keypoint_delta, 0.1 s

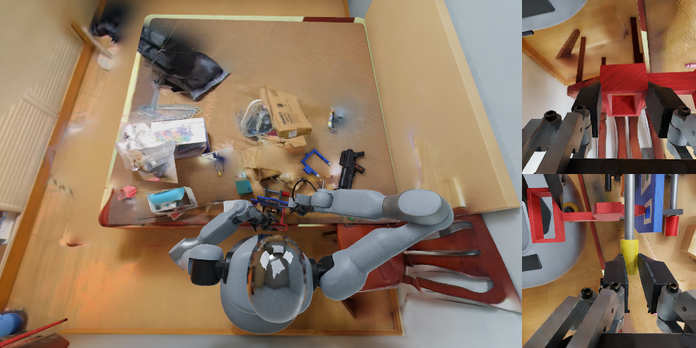R 189 1169 200, -25 97 6, 21 -1 98, 14. L 104 1244 116, 60 78 -16, 28 -1 96, 37. Camera 1454, 1 95 32, 100 -1 0

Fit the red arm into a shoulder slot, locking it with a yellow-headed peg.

R500500500503500514497500486 L501500500487502462507501534
